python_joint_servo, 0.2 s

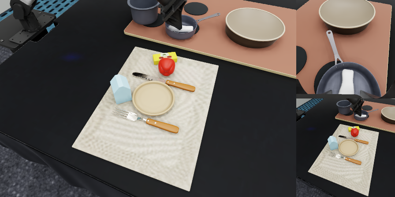R joints 18 131 101 -8 -2 -1, 569 189 47, 74 27 -62, 34 -94 0, 54. Camera 731 -447 468, -25 52 -82, 92 40 -2
arm.servo_j([0.315, 2.282, 1.758, -0.143, -0.027, -0.025])
arm.gripper.move(0.054)

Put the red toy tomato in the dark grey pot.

arm.servo_j([0.314, 2.277, 1.768, -0.165, -0.028, -0.025])
arm.gripper.move(0.050)
